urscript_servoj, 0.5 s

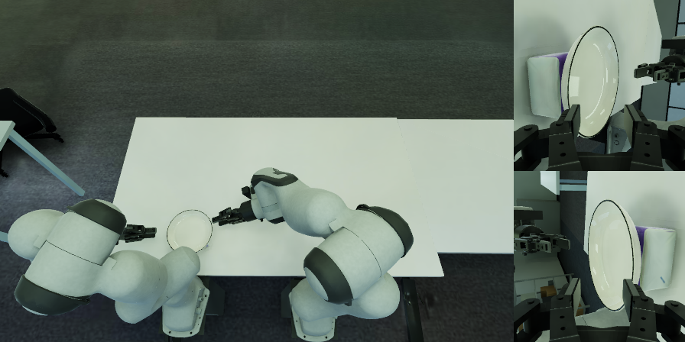R joints 27 -8 7 -160 98 120 -105, 240 118 158, -19 89 -40, 9 -39 -91, 40. L joints 42 -3 27 -153 -30 89 28, 188 371 157, 19 -89 -41, 9 -40 91, 40. Camera -88 -39 1172, 48 2 -88, 3 -100 0
servoj([0.4666, -0.1321, 0.1299, -2.7960, 1.7152, 2.1007, -1.8332]) # right
rq_move(136) # right
servoj([0.7260, -0.0588, 0.4635, -2.6688, -0.5160, 1.5558, 0.4818]) # left
rq_move(136) # left

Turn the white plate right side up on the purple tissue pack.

halt
